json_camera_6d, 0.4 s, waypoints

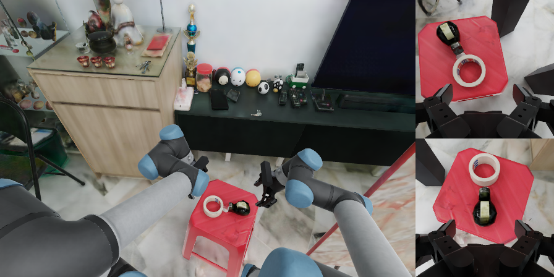R 205 233 879, -45 58 68, 9 -73 68, 85. L -37 209 872, 32 80 51, -57 59 -57, 85. Camera 963, 3 -68 -73
{"right": {"position": [0.205, 0.233, 0.879], "rotation": [-0.888, -0.367, -0.277, 0.087, -0.726, 0.682], "gripper": 0.085}, "left": {"position": [-0.037, 0.209, 0.872], "rotation": [0.758, 0.104, -0.643, -0.567, 0.592, -0.573], "gripper": 0.085}}

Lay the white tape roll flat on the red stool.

{"done": true}
